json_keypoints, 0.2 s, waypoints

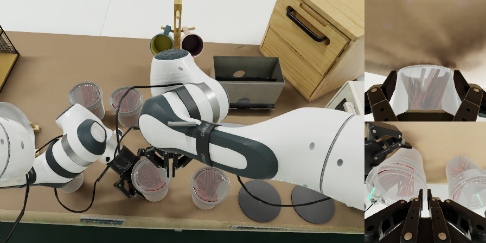R 277 21 149, -35 -2 -94, 6 -100 0, 11. L 282 84 11, -32 -64 -70, 89 -45 1, 83. Camera 2 6 857, 53 -1 -85, 3 -100 4
{"right": {"points": [318.5, 23.4, 261.9, 276.1, 37.0, 149.4, 278.0, 5.8, 149.3]}, "left": {"points": [320.4, 160.9, 95.5, 328.5, 61.1, 11.6, 236.3, 107.9, 10.7]}}

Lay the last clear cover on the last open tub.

{"right": {"points": [320.6, 22.2, 255.4, 278.3, 30.1, 142.9, 279.5, 10.1, 142.9]}, "left": {"points": [320.4, 160.7, 95.4, 310.5, 70.2, 11.2, 254.3, 98.7, 10.7]}}
